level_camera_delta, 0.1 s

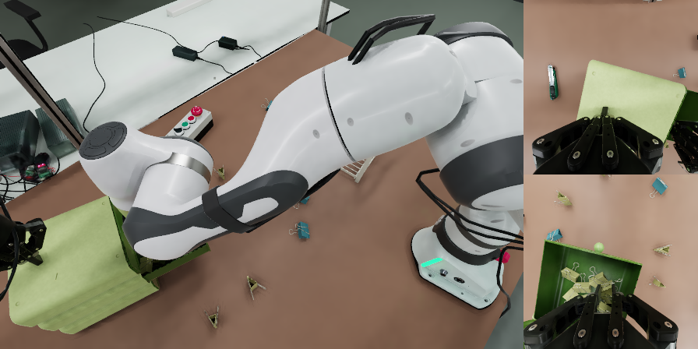R -214 641 253, 1 100 0, 69 0 -72, 26. L -437 546 173, 1 100 0, 72 -1 69, 0. Camera 780, 0 83 56, 100 0 0

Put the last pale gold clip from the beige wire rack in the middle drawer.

R500499500500500500511 L500509500500500500499
